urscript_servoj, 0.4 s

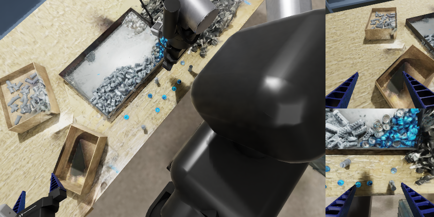R joints -88 -73 59 -128 -99 92 -12, 289 -170 89, 10 0 -99, 0 -100 0, 90. L joints 47 65 59 -124 107 48 115, 344 430 152, 79 -26 -56, -32 -95 -2, 91. Camera 128 114 699, 14 -17 -98, -78 -63 0
servoj([-1.5430, -1.2697, 1.0300, -2.2298, -1.7338, 1.5975, -0.2033]) # right
rq_move(32) # right
servoj([0.8243, 1.1312, 1.0331, -2.1563, 1.8590, 0.8296, 2.0088]) # left
rq_move(31) # left

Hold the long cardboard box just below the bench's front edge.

servoj([-1.5432, -1.2697, 1.0302, -2.2298, -1.7338, 1.5975, -0.2011]) # right
rq_move(209) # right
servoj([0.8685, 0.7745, 0.7950, -2.5123, 1.1959, 0.4455, 1.6783]) # left
rq_move(151) # left
